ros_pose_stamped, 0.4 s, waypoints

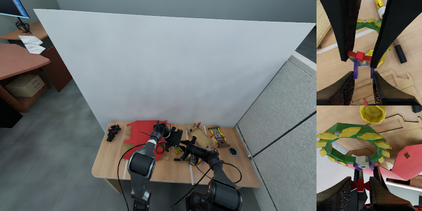R 292 -57 140, 54 66 -52, -83 51 -22, 25. L 307 -23 120, 9 -46 -88, -93 27 -24, 27. Camera -120 79 924, 69 3 -72, 8 -100 3
right_pose: {position: {x: 0.2915, y: -0.0566, z: 0.1405}, orientation: {x: -0.469, y: 0.734, z: 0.151, w: 0.468}}
right_gripper: {position: 0.0252}
left_pose: {position: {x: 0.3068, y: -0.0226, z: 0.1196}, orientation: {x: 0.561, y: -0.791, z: 0.221, w: 0.098}}
left_gripper: {position: 0.0269}

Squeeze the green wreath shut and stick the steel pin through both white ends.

right_pose: {position: {x: 0.2916, y: -0.0545, z: 0.1370}, orientation: {x: -0.468, y: 0.734, z: 0.153, w: 0.468}}
right_gripper: {position: 0.0124}
left_pose: {position: {x: 0.3068, y: -0.0226, z: 0.1196}, orientation: {x: 0.561, y: -0.792, z: 0.221, w: 0.098}}
left_gripper: {position: 0.0142}
